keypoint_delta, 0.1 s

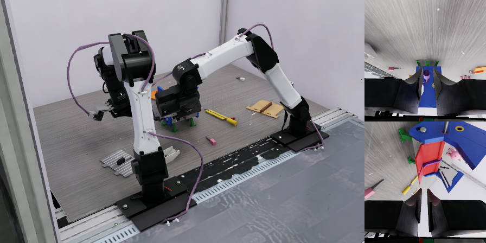R 32 628 1179, -15 65 74, -35 -74 58, 10. L -156 662 1175, 20 97 12, -50 -1 87, 22. Camera 745, 0 50 86, 100 0 0

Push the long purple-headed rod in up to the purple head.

R500499500498498503502504497 L497496497502500495498500503
